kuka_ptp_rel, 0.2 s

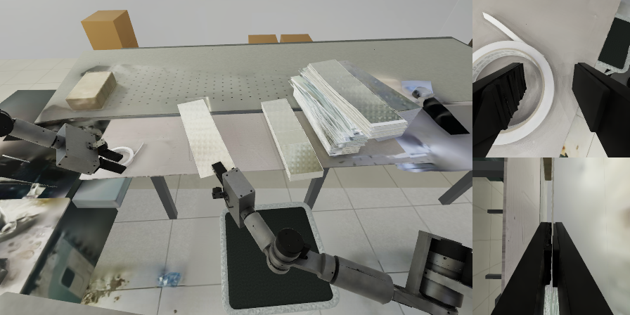R joints 146 -101 -141 -73 -46 43 -11, 543 125 60, 80 60 0, 0 1 100, 1. L joints 82 32 -80 -100 -85 46 27, 555 455 25, 36 -47 -81, -80 -60 0, 47. Base. Head 8 46. Camera 126 8 549, 69 11 -72, 14 -99 -2

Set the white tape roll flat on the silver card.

R: PTP_REL {A1 0.00, A2 0.33, A3 0.20, A4 -0.66, A5 0.54, A6 0.11, A7 -0.62}
R: GRIP(0.0)
L: GRIP(46.7)
